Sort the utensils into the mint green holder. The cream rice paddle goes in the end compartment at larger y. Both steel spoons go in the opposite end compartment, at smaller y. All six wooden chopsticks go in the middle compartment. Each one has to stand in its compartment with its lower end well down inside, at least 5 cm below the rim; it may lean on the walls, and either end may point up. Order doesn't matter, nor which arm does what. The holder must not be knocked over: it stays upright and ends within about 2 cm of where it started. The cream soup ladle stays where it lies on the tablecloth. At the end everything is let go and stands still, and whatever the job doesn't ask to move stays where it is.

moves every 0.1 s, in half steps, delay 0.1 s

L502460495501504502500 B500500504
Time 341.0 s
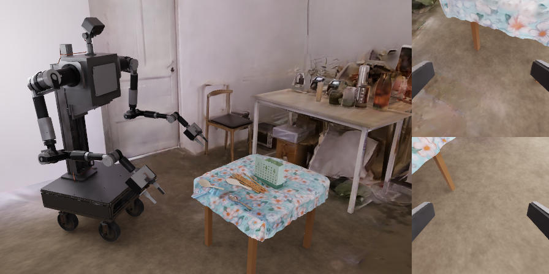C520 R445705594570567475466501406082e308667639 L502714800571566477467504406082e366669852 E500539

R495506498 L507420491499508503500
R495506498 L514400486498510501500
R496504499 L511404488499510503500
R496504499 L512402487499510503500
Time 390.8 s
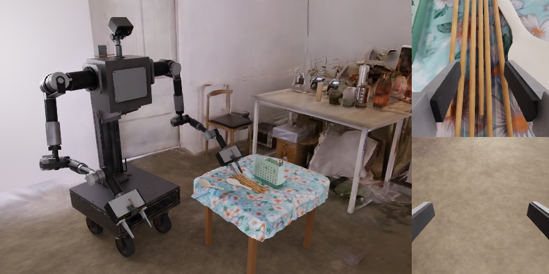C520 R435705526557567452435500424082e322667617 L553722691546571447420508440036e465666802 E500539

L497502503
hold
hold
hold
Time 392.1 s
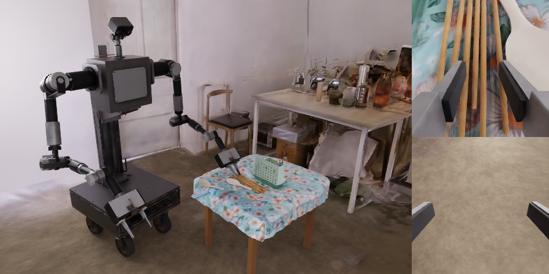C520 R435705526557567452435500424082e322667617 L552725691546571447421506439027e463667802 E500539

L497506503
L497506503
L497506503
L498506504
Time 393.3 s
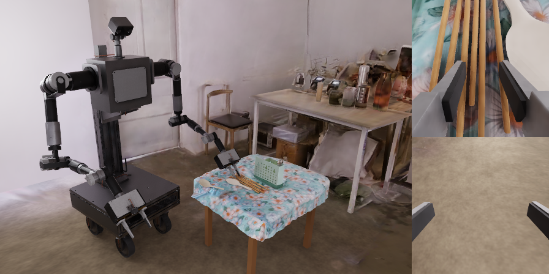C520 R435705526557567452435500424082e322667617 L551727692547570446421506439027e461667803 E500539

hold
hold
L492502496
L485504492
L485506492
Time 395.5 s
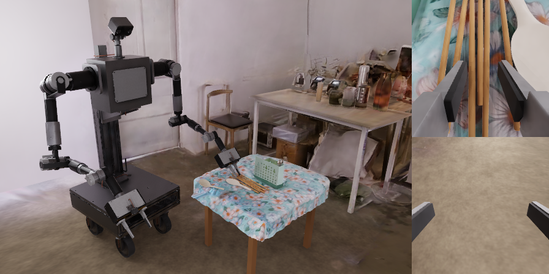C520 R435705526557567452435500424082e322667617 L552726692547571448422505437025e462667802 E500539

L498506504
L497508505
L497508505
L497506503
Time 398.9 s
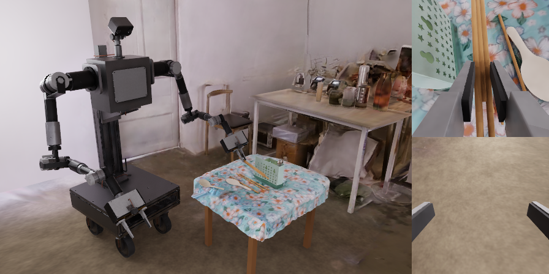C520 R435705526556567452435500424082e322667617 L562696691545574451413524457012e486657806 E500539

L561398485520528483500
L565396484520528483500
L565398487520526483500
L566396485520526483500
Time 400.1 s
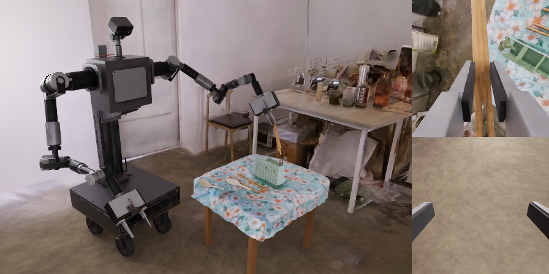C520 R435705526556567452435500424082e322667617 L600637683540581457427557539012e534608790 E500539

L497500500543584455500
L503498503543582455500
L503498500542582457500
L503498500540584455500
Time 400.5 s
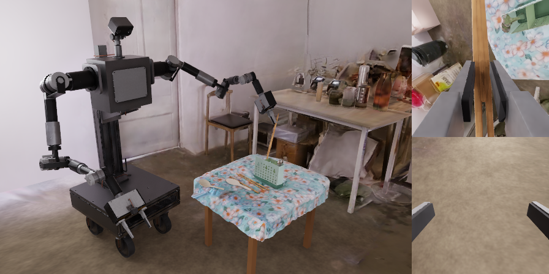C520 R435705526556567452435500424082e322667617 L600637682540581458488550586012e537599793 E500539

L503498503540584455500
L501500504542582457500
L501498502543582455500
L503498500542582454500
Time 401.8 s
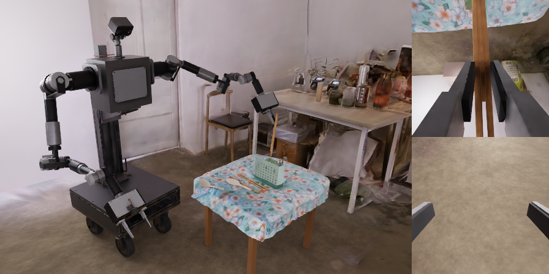C520 R435705526556567452435500424082e322667617 L601636683540581458577495563012e539592797 E500539

hold
hold
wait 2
L505542496e496520498
L508640491500498500500e484562493
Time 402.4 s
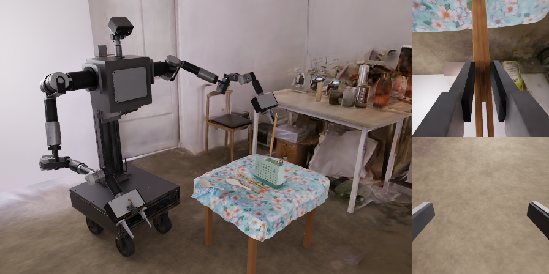C520 R435705526556567452435500424082e322667617 L601638683540581457577495563012e538594797 E500539

L499718496e472594492
L485692505e473580496
L487590506e487536500
L496520501
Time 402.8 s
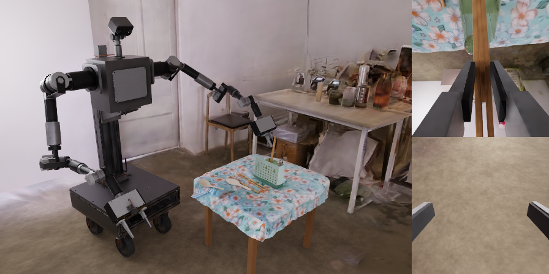C520 R435705526556567452435500424082e322667617 L600672683540581458577495564012e534608796 E500539

hold
hold
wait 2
L500500500500502500525
L500500500500502500525
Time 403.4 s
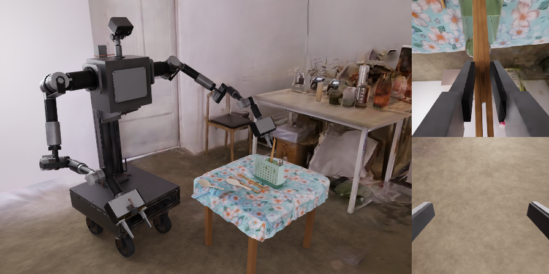C520 R435705526556567452435500424082e322667617 L600673683540581458577495564021e534608796 E500539

L501500502500500500507
hold
hold
hold
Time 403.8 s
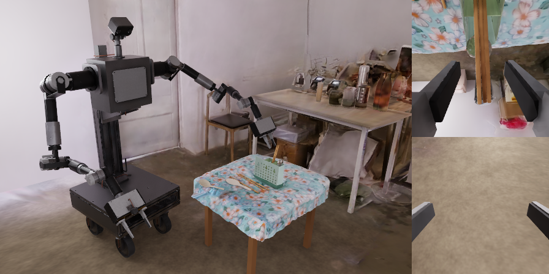C520 R435705526556567452435500424082e322667617 L600673683540581458577495564037e534608797 E500539

L477466525
L453432550
L437424528494486505500
L421428494488472513500
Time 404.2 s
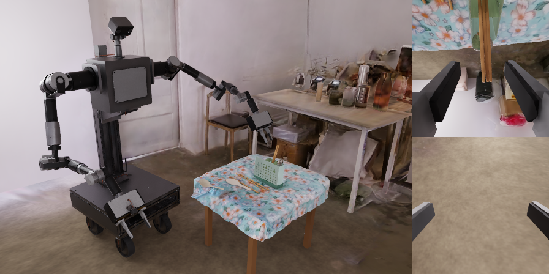C520 R434705526556567452435500424082e322667617 L594663687540581457575497566037e534605802 E500539

L411426476485472516500
L412426477485472516500
L450458485471446527540e489536481
L488488492458422541540e479558481
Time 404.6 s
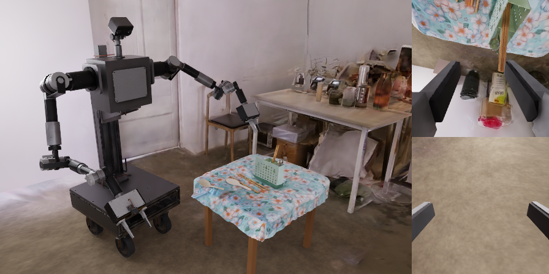C520 R435705526556567452435500424082e322667617 L577649685541581458554516583049e533606803 E500539

L497504500456416548520
L499502498457416545505
L499502498457416545500
L497502497456416548500
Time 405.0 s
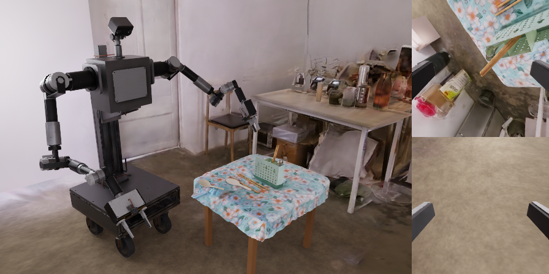C520 R435705526556567452435500424082e322667617 L576648685541581458485552584081e528618798 E500539

L497502497456416548500
L497502497457416545500
L496502498457416545500
L495502497456416548500
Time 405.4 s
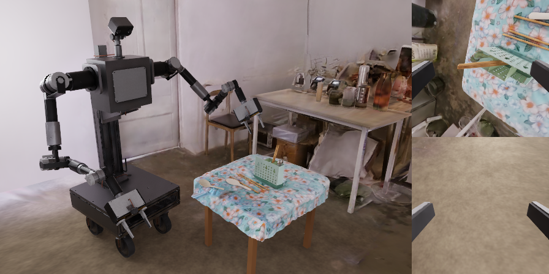C520 R435705526556567452435500424082e322667617 L576648684541581458424556533081e521631790 E500539

L496502495475454526500
L499500496494490505500
hold
hold
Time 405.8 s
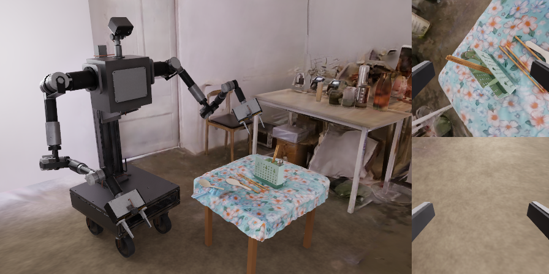C520 R435705526556567452435500424082e322667617 L575648683540581457411545502081e515638783 E500539

hold
L499514498498498501500e494508502
L494550492491488505500e472530508
L487594490482478510500e442556518
L475638495476470515500e413578527
L463666506473464521500e388586538
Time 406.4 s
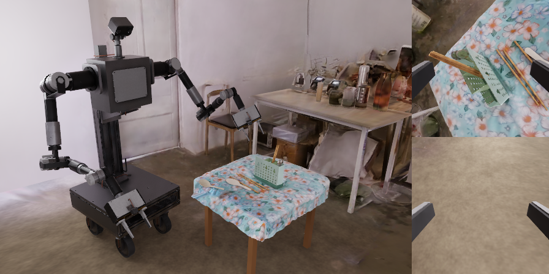C520 R435705526556567452435500424082e322667617 L574661682543578454410541486081e506646786 E500539

L446682520471460522500e370584548
L432684537471460522500e354574556
L416678553474462519500e349560560
L410660561479466518500e356542559
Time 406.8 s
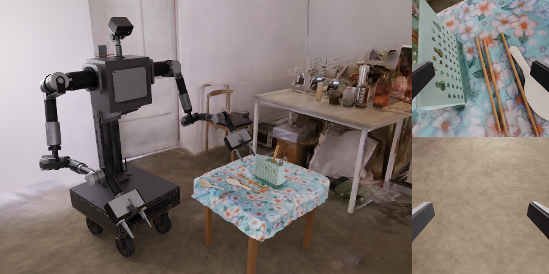C520 R435705526556567452435500424082e322667617 L564696686546573449415521452081e480662795 E500539

L412632560482474516500e374526552
L428596551486480512500e402512542
L452558533492488509500e441504524
L480524514e478502508
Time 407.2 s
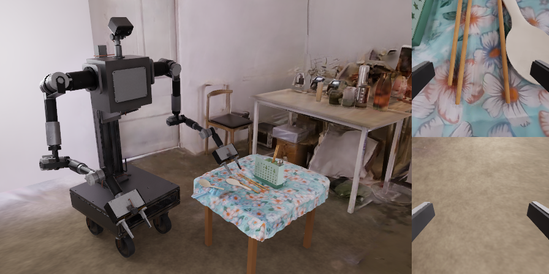C520 R435705526556567452435500424082e322667617 L548721697548571449424506436081e457667805 E500539

L497504503
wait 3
L503502500
L507502499
L509502498
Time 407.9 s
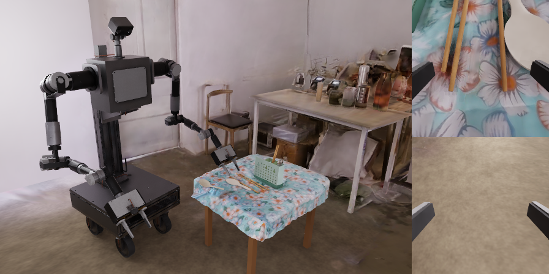C520 R435705526556567452435500424082e322667617 L547723698548571449424504435081e454667806 E500539

L509502498
L507502499
L510502499502502499500
L510502499
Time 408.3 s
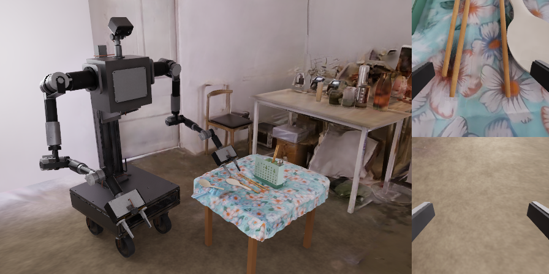C520 R435705526556567452435500424082e322667617 L548723697548571449424504435081e456667805 E500539

L509502498
L506502498
L503504500
L501506502
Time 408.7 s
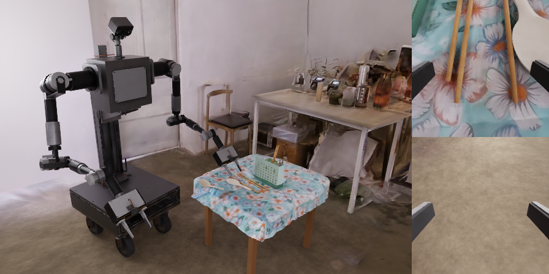C520 R435705526556567452435500424082e322667617 L550724697548571449424505435081e457667805 E500539

L500508500
L500506500
L498506501
L497506503
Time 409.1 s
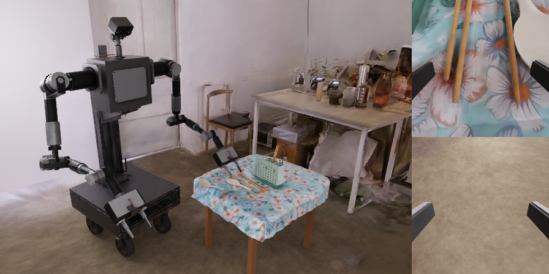C520 R435705526556567452435500424082e322667617 L550725697548571449424505435081e457667805 E500539

L495508504
L498508504
L498506504
L497506503
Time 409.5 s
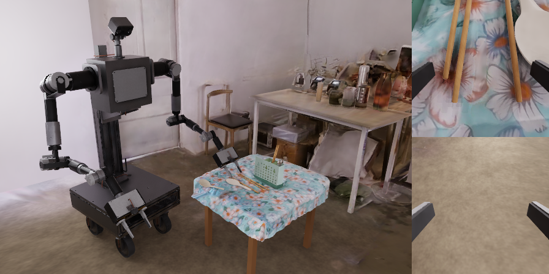C520 R435705526556567452435500424082e322667617 L550726697548571449424505435081e457667805 E500539

L495508504
L497506505
L497506505
L497506503
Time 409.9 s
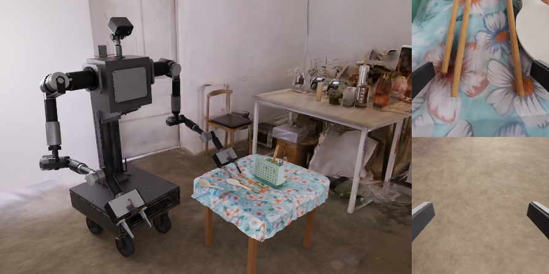C520 R435705526556567452435500424082e322667617 L549727698548571449424505435081e456667806 E500539

L497508503
L497508503
L495508504
L500500500
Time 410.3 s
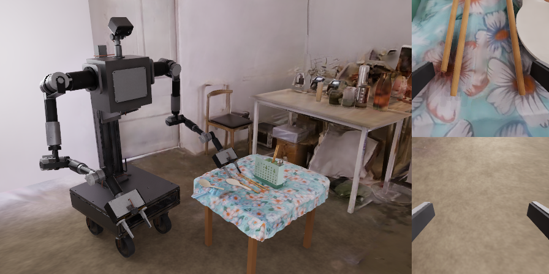C520 R435705526556567452435500424082e322667617 L549727698549570448424506436081e456667806 E500539

L500500500
hold
hold
L506502508500500500477
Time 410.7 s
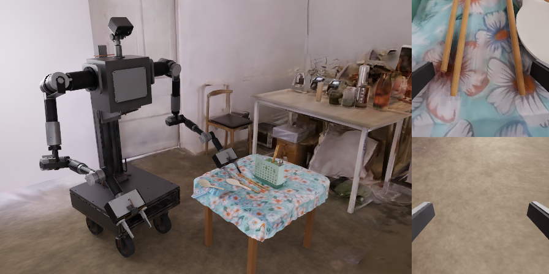C520 R435705526556567452435500424082e322667617 L549727698549570448424506436081e456667806 E500539

L513502515500500500477
L516502518500500500492
L512502514
L506502508500500500490
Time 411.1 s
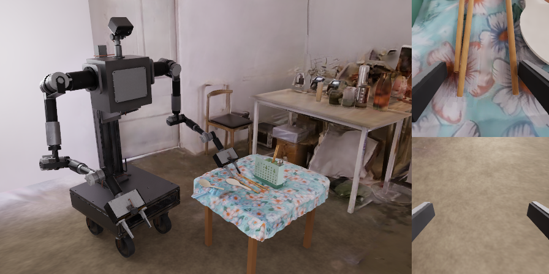C520 R435705526556567452435500424082e322667617 L550727699548570447423505436059e457667808 E500539

L503502503501500502490
hold
hold
hold
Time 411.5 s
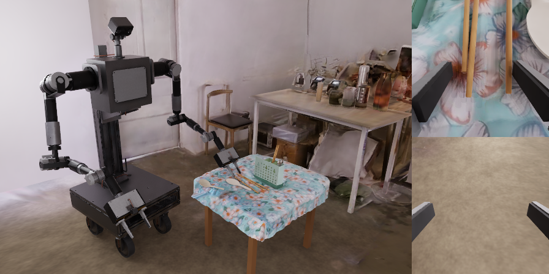C520 R435705526556567452435500424082e322667617 L551727700548570448423505436050e458666808 E500539

hold
L505492496
L508482491
L507486489500500500520
L507492489499502498520
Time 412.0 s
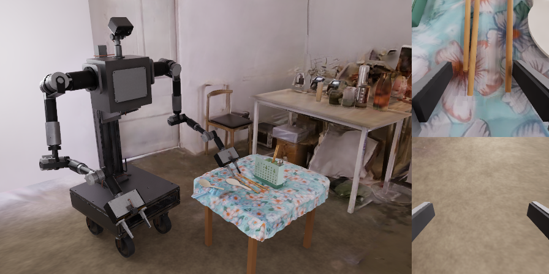C520 R435705526556567452435500424082e322667617 L552727700548571449423505436057e459666808 E500539

L505494490500502500505
L505494493
L505494493500502500500
L502496493
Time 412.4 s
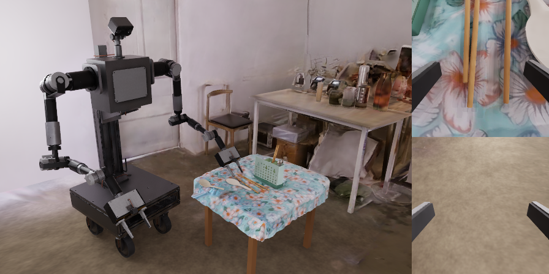C520 R435705526556567452435500424082e322667617 L553726698547571448423505436070e461666807 E500539

L505496493500504500500
L505496493
L506496495
L502496493500502500500
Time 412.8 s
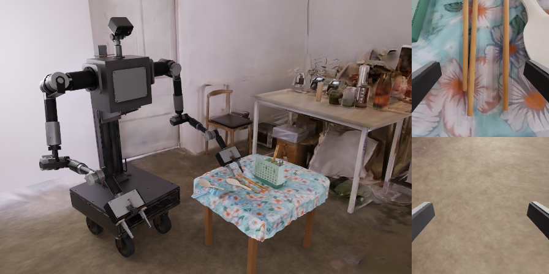C520 R435705526556567452435500424082e322667617 L553725697546571447422505438070e464666807 E500539

L502496493
L505496493500502500500
L505496493
L503496495499502498500
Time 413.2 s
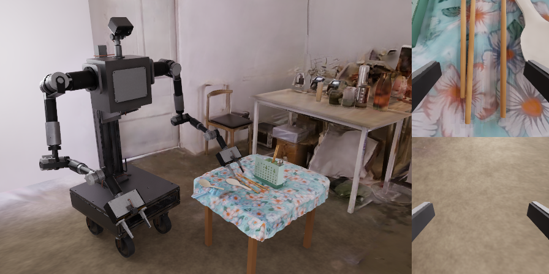C520 R435705526556567452435500424082e322667617 L554724695545571446421504439070e465665807 E500539

L502498496
hold
hold
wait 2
L500502497500500503486
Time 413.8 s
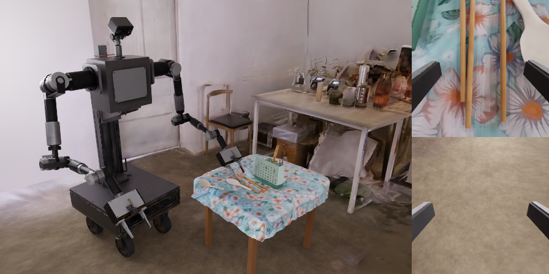C520 R435705526556567452435500424082e322667617 L554724695545571446421504439070e466665807 E500539

L502504496500498503486
L503504495500496500495
L502504496
L499506498
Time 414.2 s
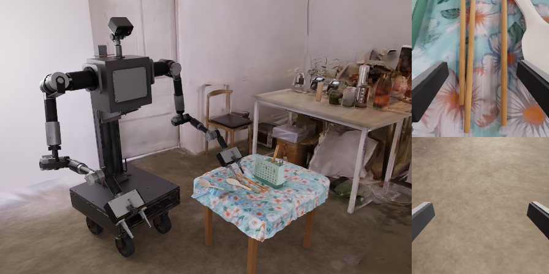C520 R435705526556567452435500424082e322667617 L555725694545571446421504439057e466665805 E500539

L498506501
L497506503
L498508504
L498508504
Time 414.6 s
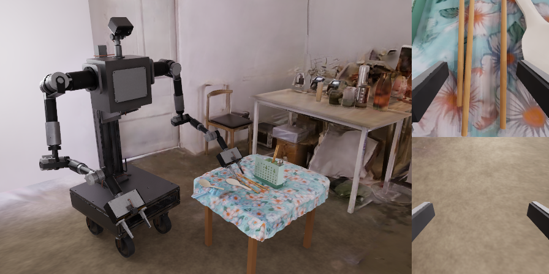C520 R435705526556567452435500424082e322667617 L555725694546571446421504438057e466666805 E500539

L497506503
L497506503
L497506505
L497508505
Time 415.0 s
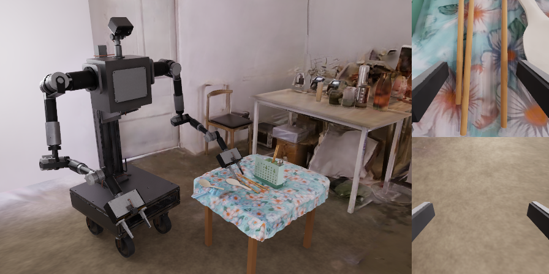C520 R435705526556567452435500424082e322667617 L554726694546571446421504438057e465666805 E500539

L495508504
L497506503
L498506504
L497508505
